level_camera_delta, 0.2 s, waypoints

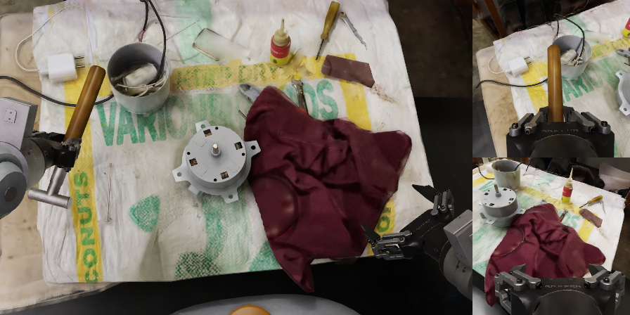R 237 1054 273, -37 73 58, 81 -5 58, 102. L -264 1034 376, 13 86 49, 96 0 -27, 25. Camera 1175, 0 95 32, 100 0 0

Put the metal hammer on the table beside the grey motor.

R489501501498495497500 L480510483499497500475
